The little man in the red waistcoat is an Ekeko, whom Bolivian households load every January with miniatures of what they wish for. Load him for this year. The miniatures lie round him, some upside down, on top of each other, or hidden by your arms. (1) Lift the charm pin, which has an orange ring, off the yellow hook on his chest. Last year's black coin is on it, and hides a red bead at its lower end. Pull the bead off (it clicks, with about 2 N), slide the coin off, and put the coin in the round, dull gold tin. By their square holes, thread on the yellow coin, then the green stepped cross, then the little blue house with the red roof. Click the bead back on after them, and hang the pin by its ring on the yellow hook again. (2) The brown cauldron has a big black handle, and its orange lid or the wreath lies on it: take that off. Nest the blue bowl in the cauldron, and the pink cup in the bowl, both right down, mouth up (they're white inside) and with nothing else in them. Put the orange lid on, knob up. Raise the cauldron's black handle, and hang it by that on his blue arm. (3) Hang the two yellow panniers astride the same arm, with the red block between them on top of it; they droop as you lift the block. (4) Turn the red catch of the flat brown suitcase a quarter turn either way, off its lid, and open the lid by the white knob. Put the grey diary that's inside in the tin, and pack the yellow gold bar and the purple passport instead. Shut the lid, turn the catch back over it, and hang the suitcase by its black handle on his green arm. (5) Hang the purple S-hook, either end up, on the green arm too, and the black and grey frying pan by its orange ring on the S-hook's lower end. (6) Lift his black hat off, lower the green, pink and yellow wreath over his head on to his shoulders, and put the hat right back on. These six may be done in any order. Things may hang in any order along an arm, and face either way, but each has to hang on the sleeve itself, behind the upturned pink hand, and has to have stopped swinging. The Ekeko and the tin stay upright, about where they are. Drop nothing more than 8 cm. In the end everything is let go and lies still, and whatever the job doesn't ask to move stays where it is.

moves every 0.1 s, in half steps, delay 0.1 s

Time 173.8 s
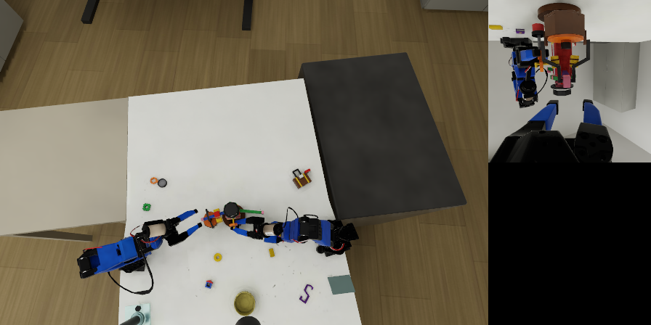C571 R484699272401507513513501599009 L462685277591515539539503408032

hold
hold
R497500501499500502491
R494498501501500506491
hold
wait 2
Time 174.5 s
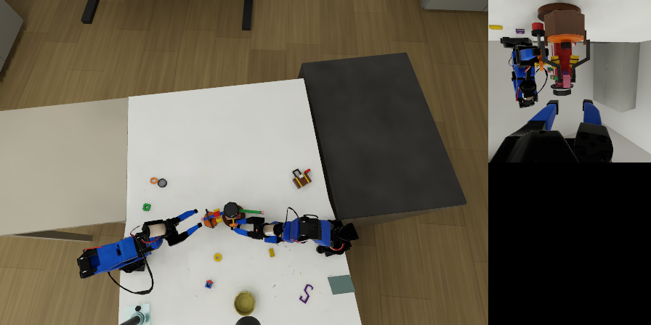C571 R484700272401507513513501599009 L462685277591515539539503408032

hold
hold
hold
hold
hold
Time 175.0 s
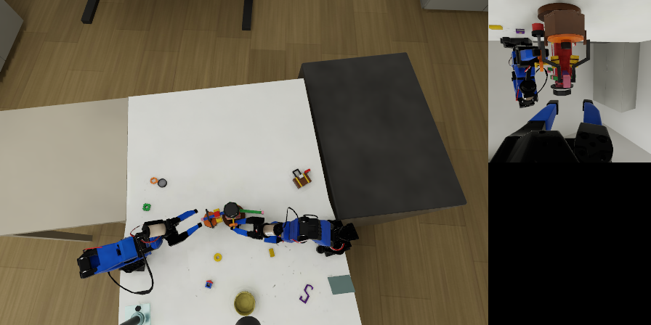C571 R484699272401506513513501599009 L462685277591515539539503408032

R501500498 L516496493494506506500
R501500498 L533492485491512511500
R504502490499496497491 L532496463491522518500
R507502481499494497491 L527496446491528522500
R507504481499492497491 L520502442492528524500
R506500483500494500491 L515508441492528524500
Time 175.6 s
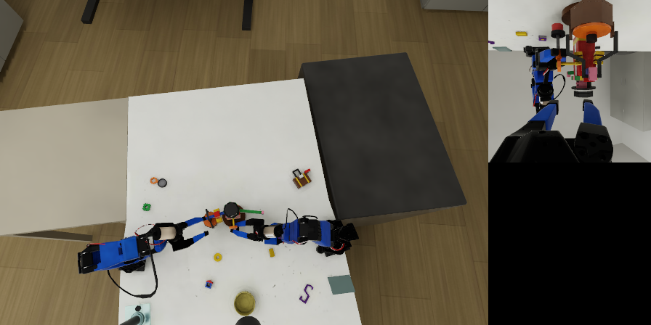C571 R484700270401506510510501599009 L468683269593529524525503403032

R511504471498490499491 L520532449493524522500
R514506462496486500491 L526550455496520518500
R512508470497490498491 L517544468496514514500
R498508473496490502491 L519548484497508508500
R488510467497488505491 L529560492
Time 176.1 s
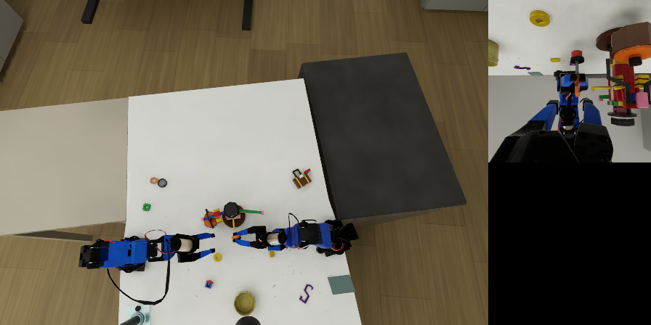C571 R486701261400506500500501600009 L474692259590543508508502400032

R484508464496488507491 L524568491
R489500479494492506491 L511542493
R497504493 L509530494
R500508500 L514530492501502498500
R500508500 L511536493
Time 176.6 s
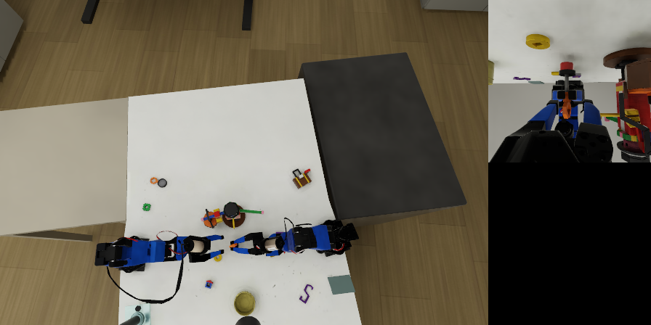C571 R484702257400503494494502600009 L478702259589545506507501400032

R500506500 L510528495499502502500
R500506500 L508524495
L506518494
R500502500 L504516493
R500502500 L504514493
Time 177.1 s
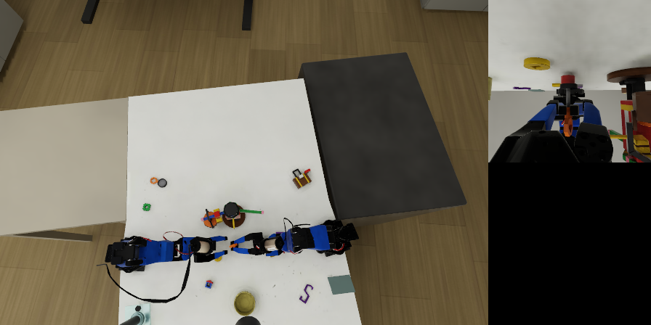C571 R484704257400503494494502600009 L480709258589546506506501400032

R500502500 L505514496
R501504498 L505514496
L503510495
L500504496
L500502496
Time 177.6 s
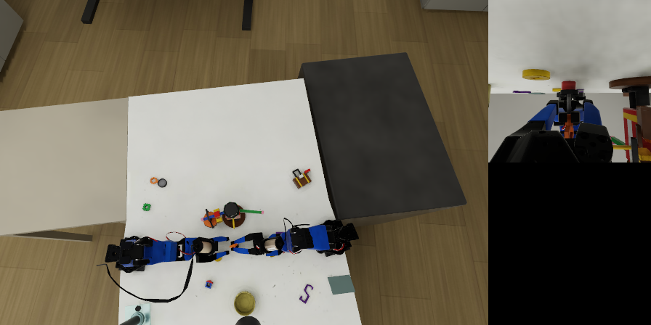C571 R484705257400503494494502600009 L481711258589546505506501400032

L500502496
L500502496
L500502496
hold
hold
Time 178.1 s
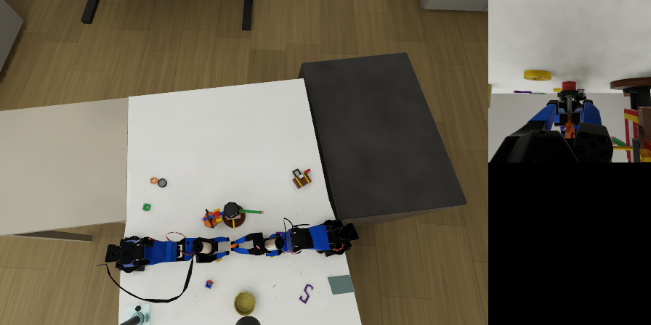C571 R484705257400503493494503600009 L481711258589546505505501400032

hold
hold
L509508501502502504500
L516514501504502505500
L514512500
L510514499
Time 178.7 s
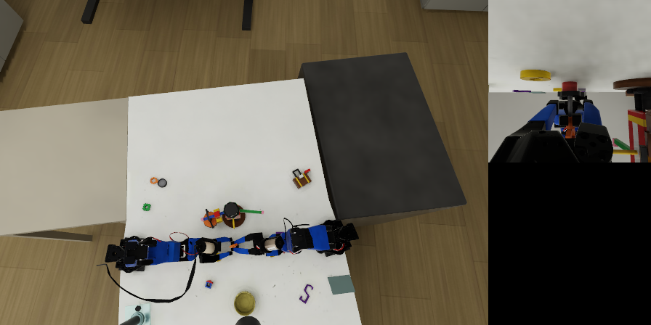C571 R484704257400503493494503600009 L484712258589545505505501400032

L509514501
L507512500
L507510500
L510512499
L509514501
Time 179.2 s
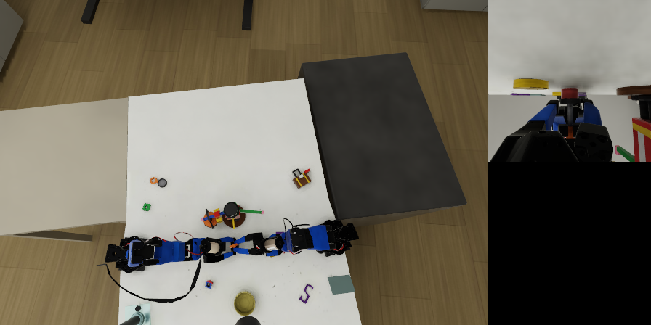C571 R484705257400503493494503600009 L487714258589545505505501400032

L504510500
L500504500
hold
hold
hold
hold
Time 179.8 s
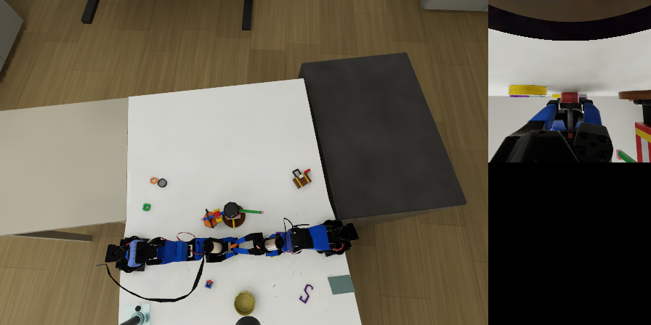C571 R484704257400503493494503600009 L488715258589546505505501400032

L497502505501498503467
L495502511501496503467
L494502510501496503476
L496502507501498503476
L499500506500498500476
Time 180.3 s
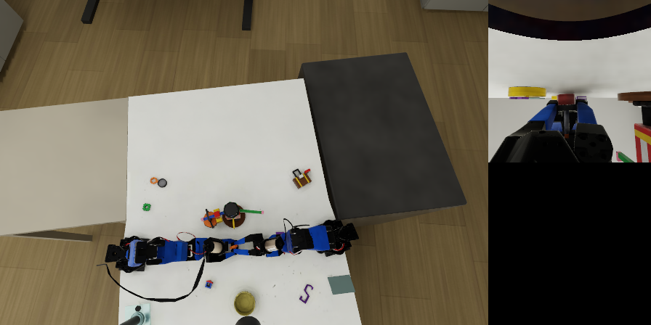C571 R484704256400503492492503600009 L487716258588547505505501400024

L499500506
L499500506
L500498507
L499498506
L499500506
L501498506
L500500504
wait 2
L503504502499500497490
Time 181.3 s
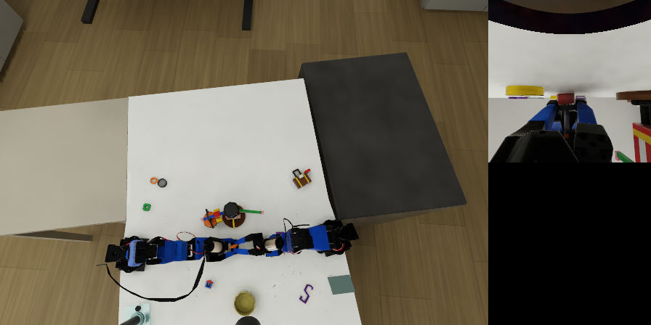C571 R484704256400503493493503600009 L487716258588547506506501400024

L506510501500500496490
R502492501501500498491 L503512499
R503482502501500494491 L498508499
R502472501 L497508501
R500468500 L497508501
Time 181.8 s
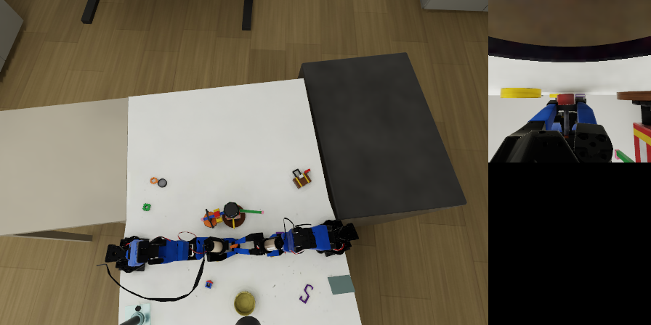C571 R484704257401508493493503600009 L489715259590543506506501400024

R498478499 L496510500
R498480499 L496510500
R500484500 L499504497
R501486498 L499502497
R501486498 L499502497
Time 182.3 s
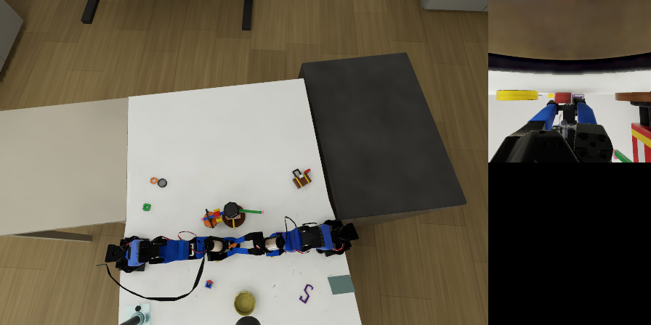C571 R483696257400502493494503600009 L489716259590543507507501400024

R503492499 L499504497
R502492501 L499504497
R501492498
R501494498
hold
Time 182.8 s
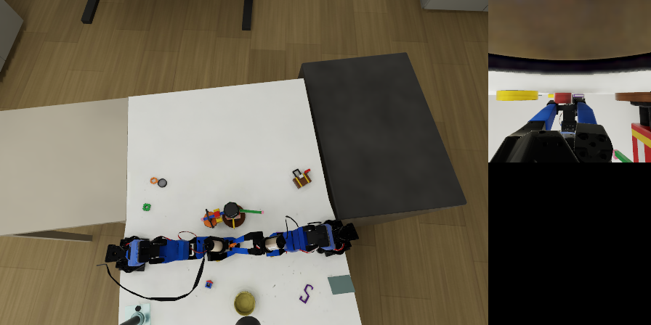C571 R483693257400502493494503600009 L489716259590543507507501400024

hold
hold
hold
hold
L496496500501500503490
L494490499499500506490
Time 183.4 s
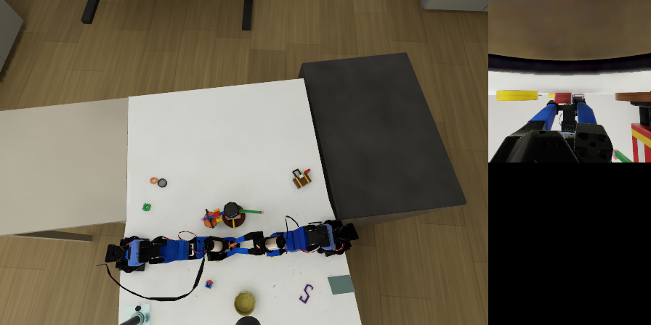C571 R484694257400503493494503600009 L489716259590544506507501400024

L481472500
L472456499
L479458499
L487470499
L496482500
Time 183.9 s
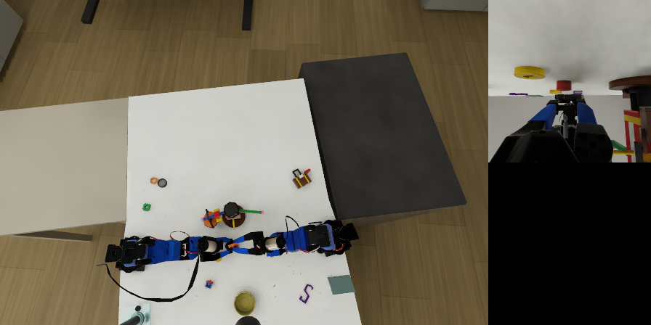C571 R484694257400503493494503600009 L483711259587549506506501400024

L503486499
L503488499
L503490499
L504488500
L504488500
L502494501
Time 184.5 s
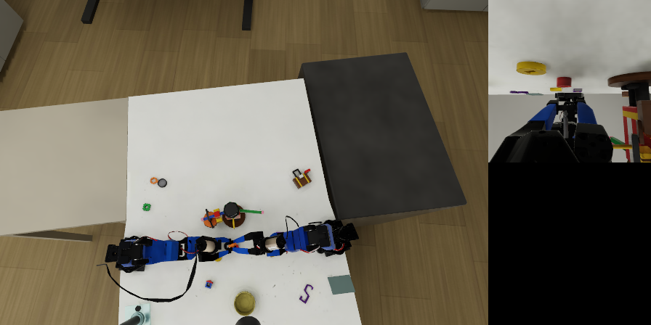C571 R484694257400504493494503600009 L483710259588548506506501400024

L501494498
L500496500
hold
hold
hold
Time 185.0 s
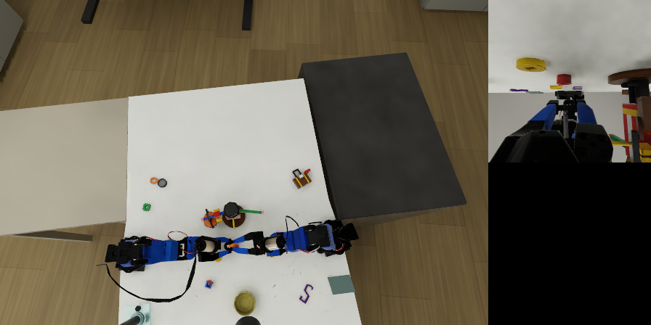C571 R484694257400504493494503600009 L483709259588547506506501400024

L482476472501512506490
L463456446502522513490
L479452435500526514490
L497460440500524514490
L517470442502524515490
L530478441503522518490
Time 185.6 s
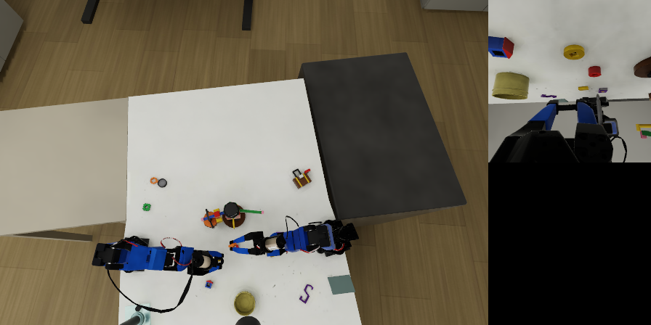C571 R484694257400504493494503600009 L478701245579561490487501401024

L534492438505522522490
L536494435505522522490
L525494456503512511490
L526504458501512506490
L529512450504514509490
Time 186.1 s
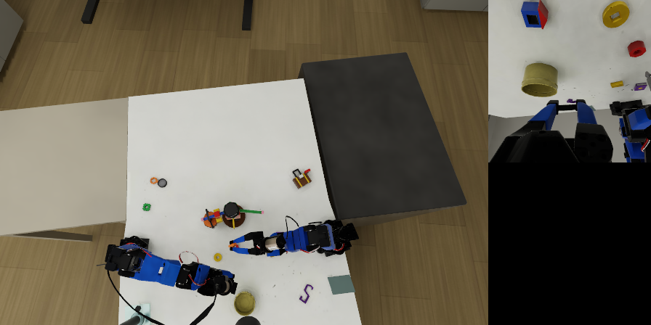C571 R484694257400504493494503600009 L486700232566573482472501404024

L527514446504516509490
L517506468501508506490
L516506475501506503490
L516508470501508503490
L513512471501508503490
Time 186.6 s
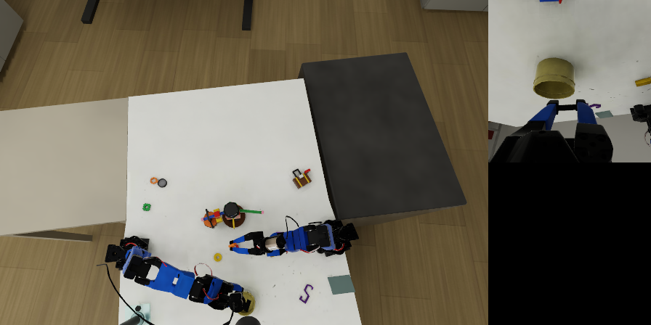C571 R484694257400504493494503600009 L491703223560577478464501407024

L511508479502506501490
L509504482
L508506484500504500490
L507506485502504501490
L505506484
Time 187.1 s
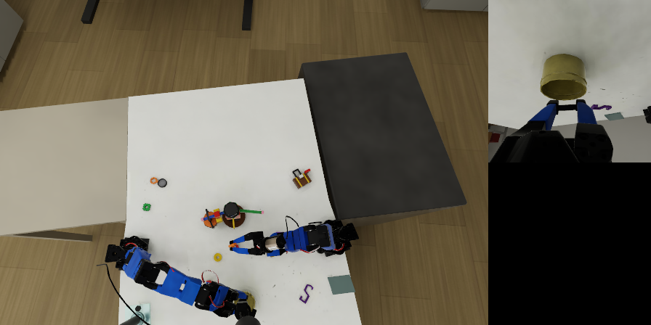C571 R484694257400504493494503600009 L493705220558578477461501408024

L508504484500504500490
L504504486
L501502491
L499500494
hold
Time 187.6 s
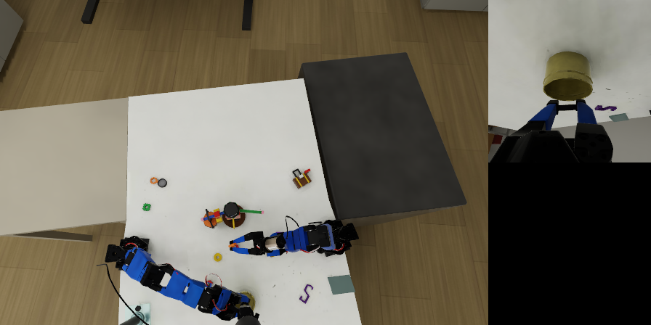C571 R484694257400504493494503600009 L494705218558578476460501408024

hold
L500498496
hold
hold
hold
hold
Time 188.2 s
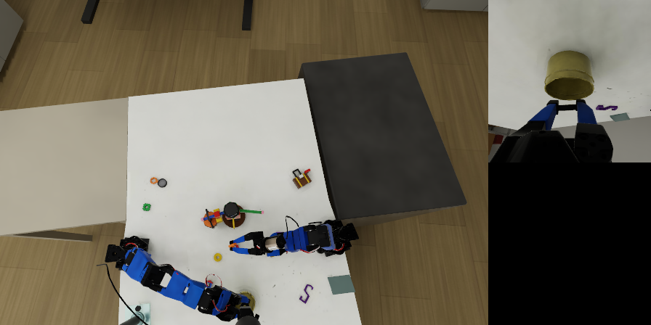C571 R484694257400504493494503600009 L494705217557578476460501409024

L500504500
L500508500
L500512500
L498516499
L500516500
L499516502
L499516502
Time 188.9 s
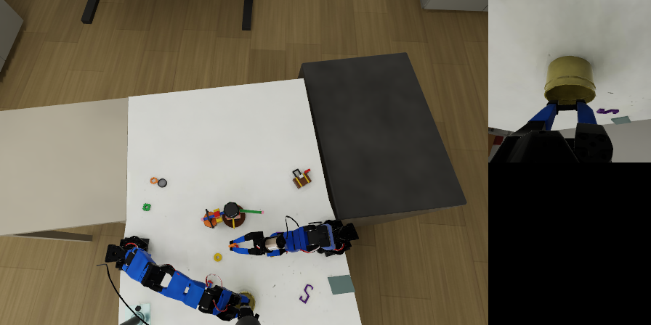C571 R484694257400504493494503600009 L494708217557578476460501409024

L499512502
L499506502
hold
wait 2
L500502500500500500514
L500502500500500500505
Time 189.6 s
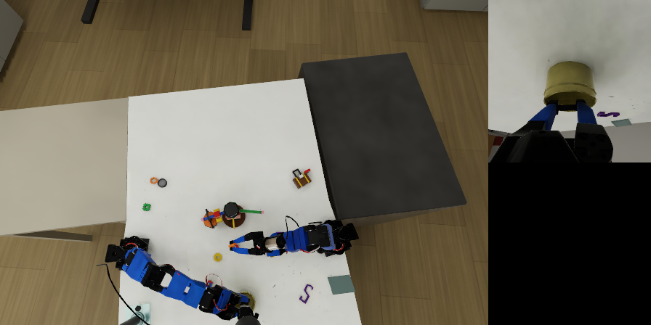C571 R484694257400504493494503600009 L494709217557578476460501409025

hold
hold
hold
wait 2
L502480501
L503464499
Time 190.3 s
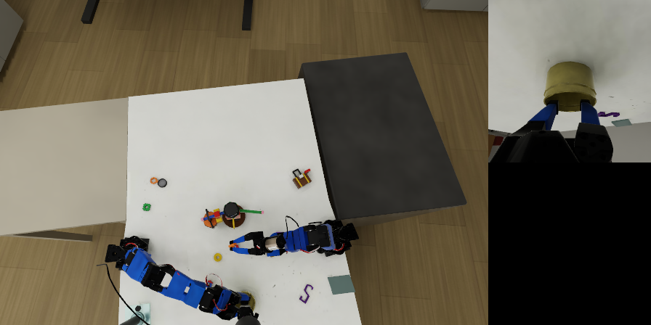C571 R484694257400504493494503600009 L494710217557579476460501409029

L501468498
L503476499
L500488500
L501494498
hold
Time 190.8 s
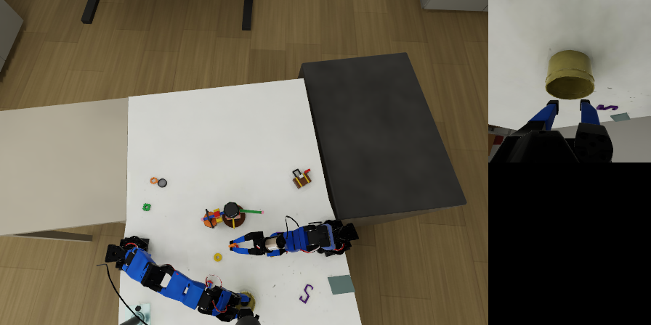C571 R484694257400504493494503600009 L494705217557578476460501409029

hold
hold
hold
hold
hold
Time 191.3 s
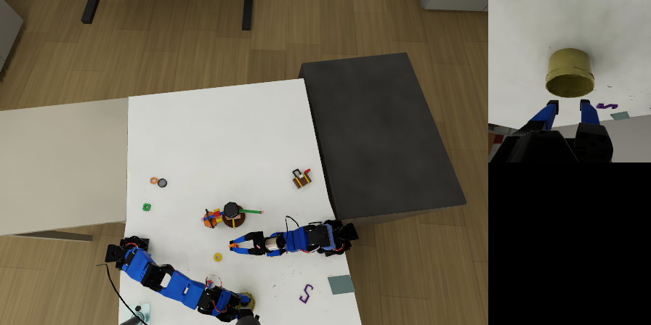C571 R484694257400504493494503600009 L494704217557578476460501409029

hold
L487498506511512502506
L473496514521524504506
L470494514523526505500
L474494512523528505500
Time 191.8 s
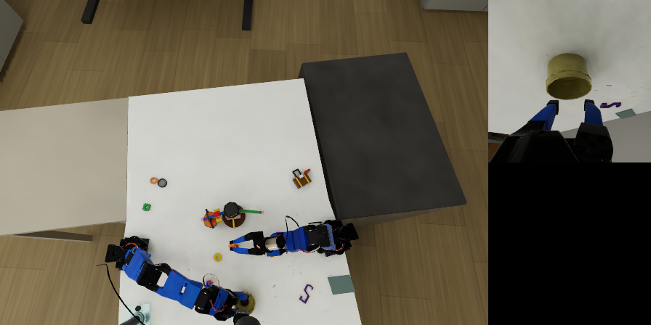C571 R484694257400504493494503600009 L491703219553581477447511416034

L476498516523528505500
L477500519523528505500
L477500519522530507500
L476500516520530505500
L476500516520528505500
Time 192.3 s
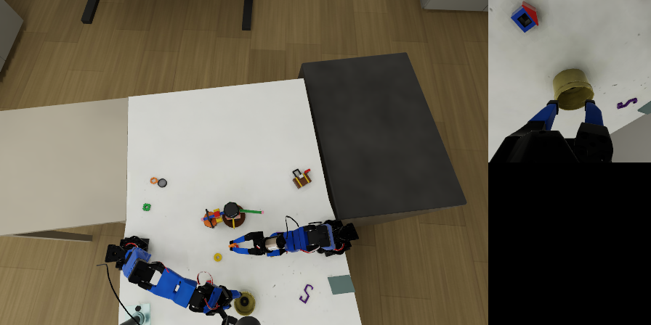C571 R484694257400504493494503600009 L484703221544588481424524439034

L476498516519528507500
L478500517519530507500
L478500517519530507500
L478500517516530508500
L477500519516530508500
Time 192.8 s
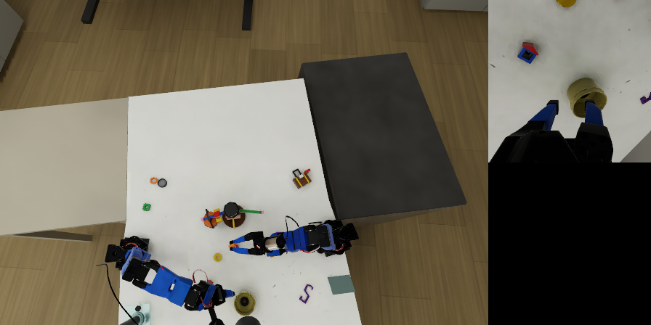C571 R484694257400504493494503600009 L479703223534593485410528466034

L477500519515530507500
L478498517514530508500
L476500516514530511500
L476500516513530510500
L477500519513532510500
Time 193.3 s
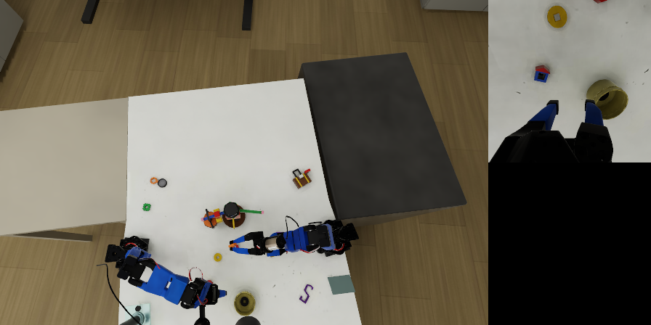C571 R484694257400504493494503600009 L472703227522597490403522503034

L478498517511530509500
L485498512506516506500
L489500510504512505500
L488500511506516506500
L487500513506518506500
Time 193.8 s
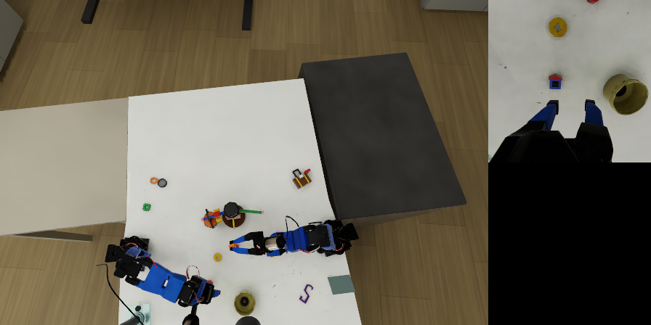C571 R484694257400504493494503600009 L468703229515599492404517524034

L488500511504512505500
L496506507502514504500
L502510504503520502500
L504508505502510501500
L503504507
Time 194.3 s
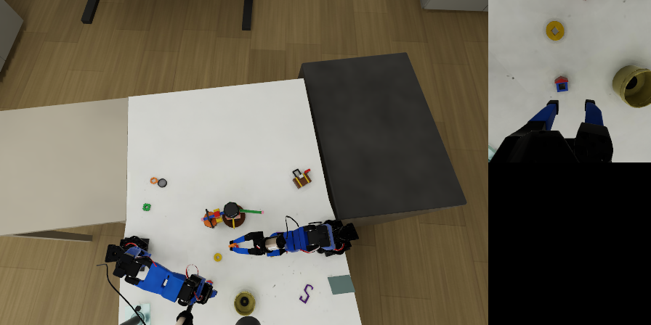C571 R484694257400504493494503600009 L466704229511599494409512540034

L501502506
L502502504
L501500506
L501502506
hold
hold
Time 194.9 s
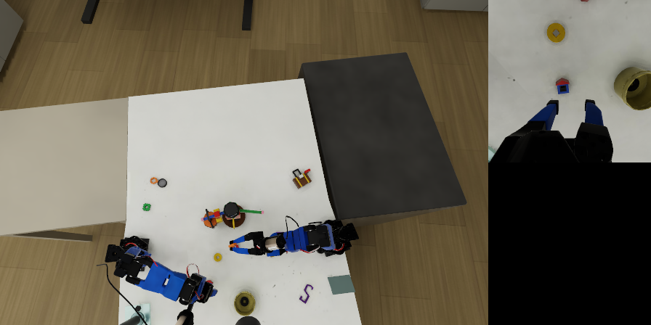C571 R484694257400504493494503600009 L466704230510599494409512540034

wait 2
L503506514500494500500
L507512523502490501500
L507514526501488503500
L506512520501490503500
L504512517501492503500
